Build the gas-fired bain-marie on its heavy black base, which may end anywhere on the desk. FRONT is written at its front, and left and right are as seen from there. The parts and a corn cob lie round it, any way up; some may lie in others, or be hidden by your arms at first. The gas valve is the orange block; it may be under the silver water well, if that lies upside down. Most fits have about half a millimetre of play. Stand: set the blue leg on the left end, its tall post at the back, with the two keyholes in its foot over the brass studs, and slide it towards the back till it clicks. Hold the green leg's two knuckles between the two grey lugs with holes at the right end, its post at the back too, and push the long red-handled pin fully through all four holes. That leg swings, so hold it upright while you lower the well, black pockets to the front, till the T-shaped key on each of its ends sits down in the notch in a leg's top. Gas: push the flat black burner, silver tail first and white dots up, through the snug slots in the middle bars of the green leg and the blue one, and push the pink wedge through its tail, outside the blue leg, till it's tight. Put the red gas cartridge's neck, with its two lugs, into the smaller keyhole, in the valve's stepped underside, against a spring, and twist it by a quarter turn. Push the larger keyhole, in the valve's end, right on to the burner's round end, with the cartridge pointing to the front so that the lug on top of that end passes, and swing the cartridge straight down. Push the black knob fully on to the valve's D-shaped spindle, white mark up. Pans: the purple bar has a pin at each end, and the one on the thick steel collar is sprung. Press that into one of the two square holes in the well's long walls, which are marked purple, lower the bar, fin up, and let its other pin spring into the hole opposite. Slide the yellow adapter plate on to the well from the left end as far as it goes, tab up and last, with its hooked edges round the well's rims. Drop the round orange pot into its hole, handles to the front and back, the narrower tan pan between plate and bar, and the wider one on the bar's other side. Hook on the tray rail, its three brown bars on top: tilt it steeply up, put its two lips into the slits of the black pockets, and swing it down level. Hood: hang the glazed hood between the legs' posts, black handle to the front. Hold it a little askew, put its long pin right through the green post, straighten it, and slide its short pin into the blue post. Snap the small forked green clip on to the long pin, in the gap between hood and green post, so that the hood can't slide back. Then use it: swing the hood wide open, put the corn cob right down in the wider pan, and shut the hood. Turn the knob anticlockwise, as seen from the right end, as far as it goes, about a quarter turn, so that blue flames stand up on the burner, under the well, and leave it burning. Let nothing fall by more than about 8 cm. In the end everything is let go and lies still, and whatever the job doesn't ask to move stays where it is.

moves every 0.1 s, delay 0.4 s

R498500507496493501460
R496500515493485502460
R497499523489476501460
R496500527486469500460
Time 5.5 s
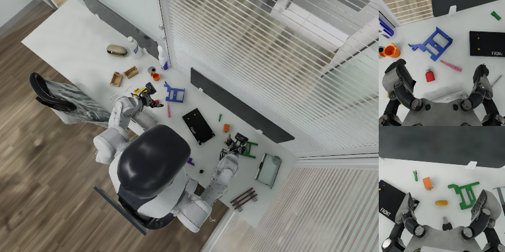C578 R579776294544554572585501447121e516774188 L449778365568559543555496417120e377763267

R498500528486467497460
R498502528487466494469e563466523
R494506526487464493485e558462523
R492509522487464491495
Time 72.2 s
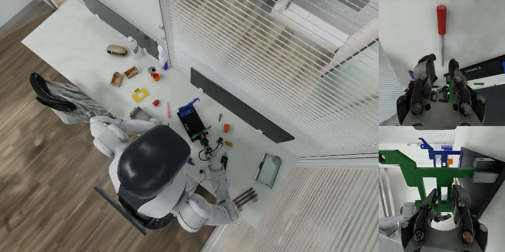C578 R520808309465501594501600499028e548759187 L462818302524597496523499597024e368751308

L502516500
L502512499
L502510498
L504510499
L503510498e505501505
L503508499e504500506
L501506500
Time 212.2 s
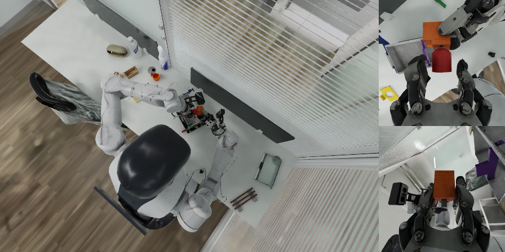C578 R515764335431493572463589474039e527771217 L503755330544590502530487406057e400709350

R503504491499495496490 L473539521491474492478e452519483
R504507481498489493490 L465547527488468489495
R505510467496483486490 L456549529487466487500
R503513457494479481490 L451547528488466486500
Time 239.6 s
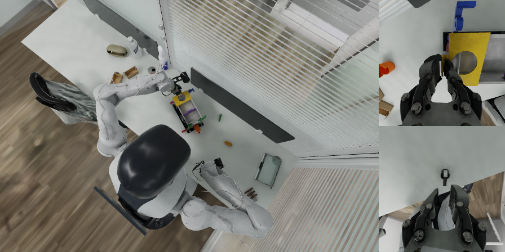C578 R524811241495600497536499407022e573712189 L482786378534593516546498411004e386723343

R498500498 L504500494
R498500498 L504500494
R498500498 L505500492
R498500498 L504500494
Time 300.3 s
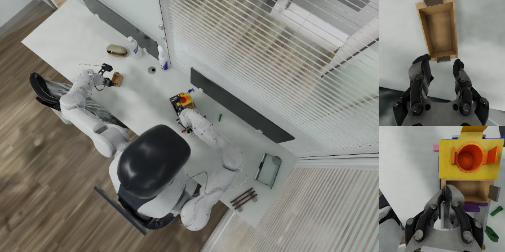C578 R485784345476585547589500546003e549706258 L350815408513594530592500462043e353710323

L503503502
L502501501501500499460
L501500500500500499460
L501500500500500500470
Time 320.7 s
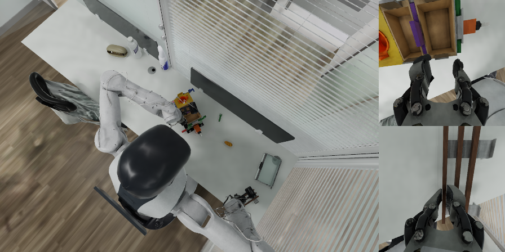C578 R589817196545589509550484415008e562686166 L491778327530595510535499406041e403700351

R502498503 L502499501
R502498502 L502499500
R502498502
R502498502
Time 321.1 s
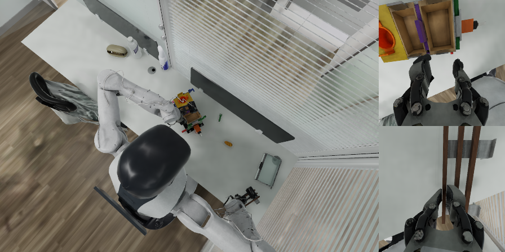C578 R590815196545589510550484415008e562683167 L491776326531595511535499406041e401698351

R502498502
R502498502
R502498502
R502498502
R501499502
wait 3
L491498507501505498482
L483497513501510497482
L468494523502515494489
L460492529504518490500
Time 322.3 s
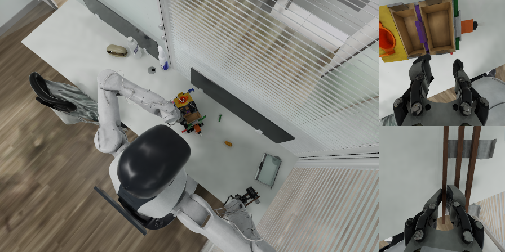C578 R590815197545589510550484415008e562682167 L491776326531595511535499406041e398698350

L448489533506518485500
L443486533508518481500
L442485528509513481500
L444485521509510483500
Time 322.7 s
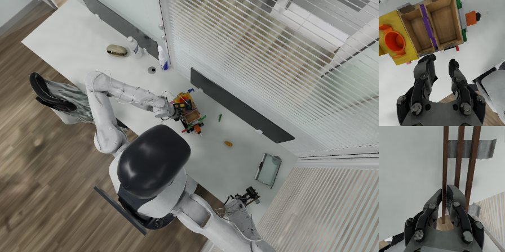C578 R590815197545589510550484415008e562682167 L481773335542590506512501401024e378697341

L455488513509506485500e465491433
L463491512509501487500e479487447
L473497505507500491500
L481500504506499493500
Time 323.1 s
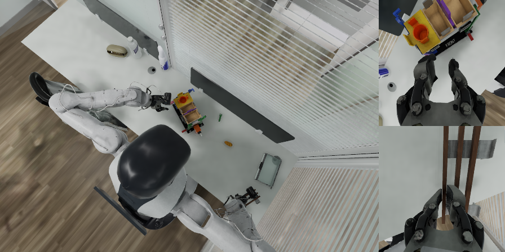C578 R590815197545589510550484415008e562682167 L460765345567574504488516402024e348698315

L485505505511500487500
L483509508517500482500
L485524507521503481500
L491535507525507481500e509510538
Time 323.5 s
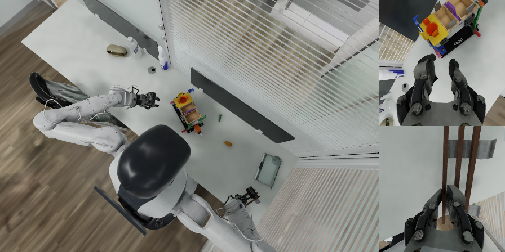C578 R590815197545589510550484415008e562682167 L450762349579561511490530405024e340696297

L495546503527512484500e523512571
L498549500526514489500
L498537499518511496500
L498538499521514497500
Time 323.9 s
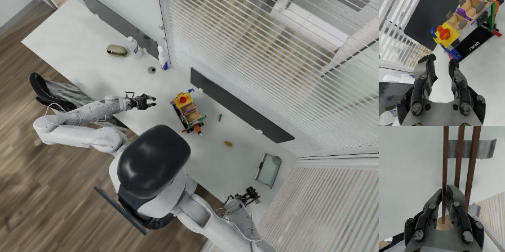C578 R590815197545589510550484415008e562682167 L446766354594528522500563422024e342699300

L500542501527518492500
L501551494528520495500e537560523
L499549495526516492500e510577490
L497541497522512491500e501574478
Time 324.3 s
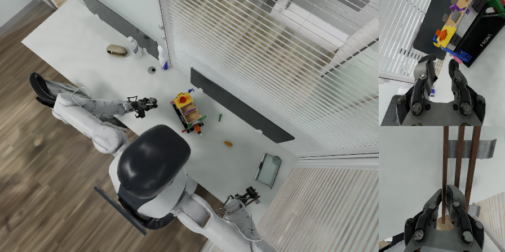C578 R590815197545589510550484415008e562682167 L446778356599507514502584446024e355704325

L493536500520508491500e499568474
L488529502514503494500e497550477
L486521504507499498500e496530482
L490511503
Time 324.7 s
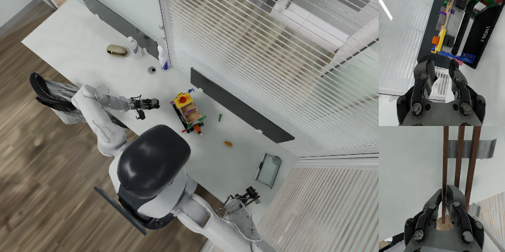C578 R590815197545589510550484415008e562682167 L449788354600500493498595469024e367715335

L498502501
hold
hold
R493492508506503504493
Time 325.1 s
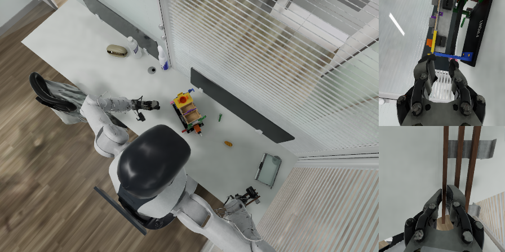C578 R590815197545589510550484415008e562682167 L446795354599496490502598481024e367728330

R486485517513505508493
R478474528521506512493
R470467536527507515493
R465467541531504513493
R460471543533502512493
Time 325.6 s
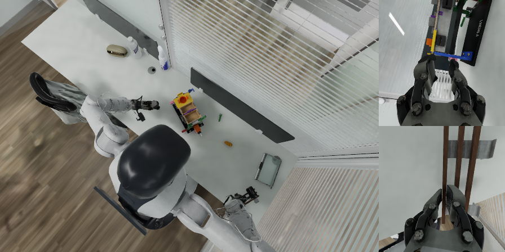C578 R586812201540590517548496412008e560679167 L446795354599496489502598481024e366728330

R457474544535500510493
R457476545537499508493
R456479545538498507493
R458481544538497506493
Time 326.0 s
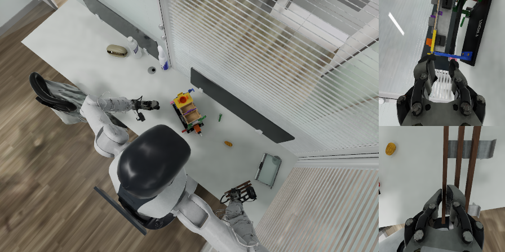C578 R572799219525580555538544419008e556674165 L446796354599496489502598481024e366728330

R464486538532496504493
R470490532526495501493
R480492523518496500493
R486495515512497500493
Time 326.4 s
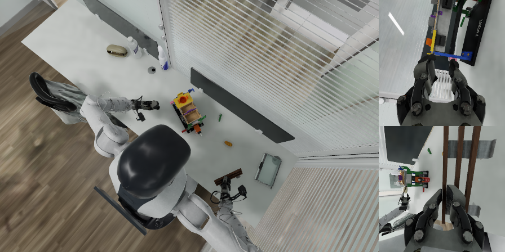C578 R554788239516539591535584458008e558688160 L446796354599496489502598481024e366728330

R483493518514495499493
R477491524517493499493
R467487535521488496493
R459485542525484493493
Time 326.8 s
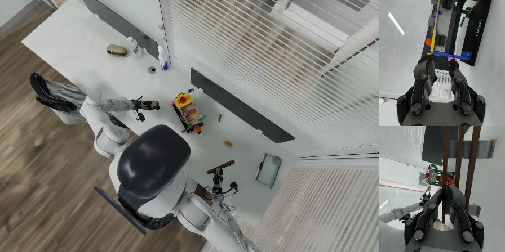C578 R545785250510512599537592485008e559708157 L446796354599496489502598481024e366728330

R455483546522479492493
R454484547517476490493
R452483546512472487493
R450483546508470485493
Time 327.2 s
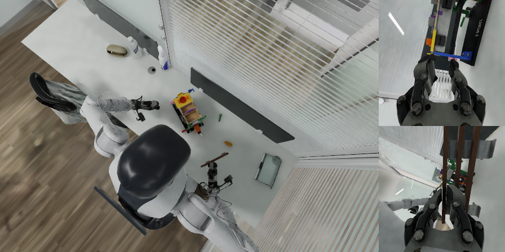C578 R531779263492482598541589520008e557725160 L446796354599496489502598481024e366728330

R451482546503467484493
R451481545499465484493
R453482545495464484493
R454483545491464483493
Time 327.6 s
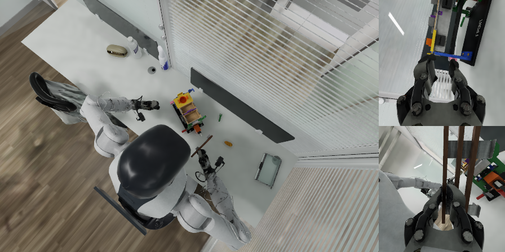C578 R510773282452471583540576551008e558740173 L446796354599496489502598481024e366728330

R457486547486465483493
R460489548483467483493
R471496545481477484493e483482589
R479500543481486486493e474484571
